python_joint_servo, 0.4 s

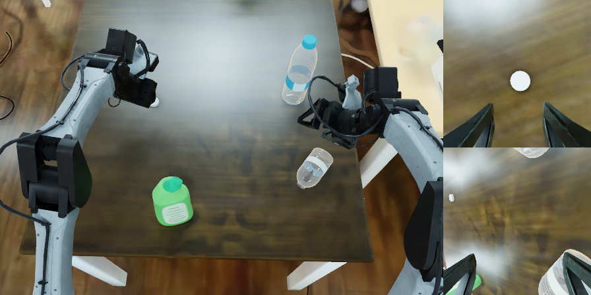R joints 0 113 86 -40 -33 20, 454 -213 117, 33 55 -76, -10 -79 -61, 84. L joints -8 141 127 -53 5 10, 566 216 67, 37 -15 -92, -33 -94 2, 49. Camera 2 1 883, 45 1 -89, 3 -100 1
right.servo_j([0.005, 1.970, 1.508, -0.692, -0.582, 0.349])
right.gripper.move(0.084)
left.servo_j([-0.140, 2.467, 2.225, -0.924, 0.092, 0.177])
left.gripper.move(0.049)

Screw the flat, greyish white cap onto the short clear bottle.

right.servo_j([0.067, 1.862, 1.491, -1.035, -0.189, 0.711])
left.gripper.move(0.050)
